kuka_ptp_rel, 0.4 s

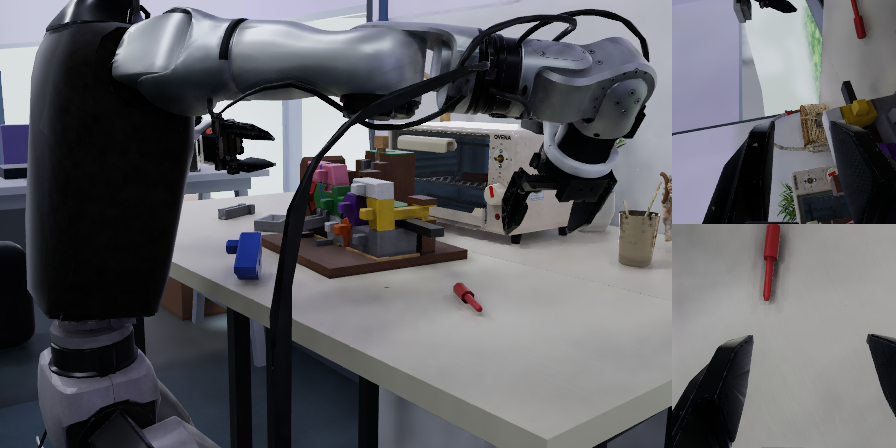R joints -74 -73 71 64 45 -14 88, 308 -300 110, 23 56 -80, 92 -39 -1, 63. L joints -35 104 -66 -35 37 -11 42, 211 79 160, 43 -90 -8, 11 14 -98, 31. Camera -232 -733 236, 55 81 -19, 83 -56 0

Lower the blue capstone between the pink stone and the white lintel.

R: GRIP(63.9)
L: PTP_REL {A1 7.15, A2 -0.10, A3 -5.80, A4 2.91, A5 14.47, A6 8.95, A7 7.92}
L: GRIP(29.7)
